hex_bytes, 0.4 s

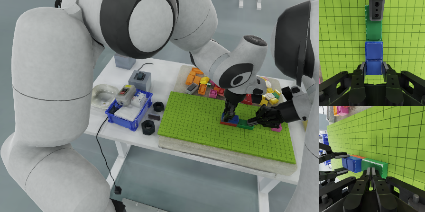R 369 635 498, -70 69 19, 67 73 -17, 1. L 269 628 527, -1 100 -1, -24 -1 -97, 29. Camera 679, 0 74 68, 100 0 0

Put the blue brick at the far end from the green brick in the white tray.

803800802800800800FF17FB817638800800800FFC
